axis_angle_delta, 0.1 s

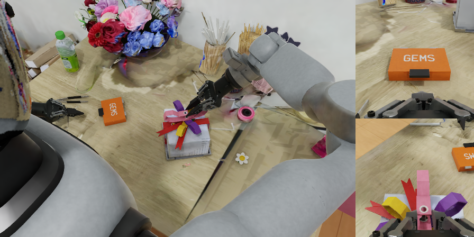R 452 22 165, -46 54 -71, 76 65 0, 19. L 324 400 41, 65 -60 -47, -68 -74 0, 0. Camera -14 -225 848, 50 31 -81, 52 -85 0

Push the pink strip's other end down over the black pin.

right position: 0.4 -0.3 -0.1; rotation: 0.76 0.65 -0.02 0.2; gripper: 0.8
left position: 0.0 0.0 0.0; rotation: -0.27 0.74 -0.62 0.1
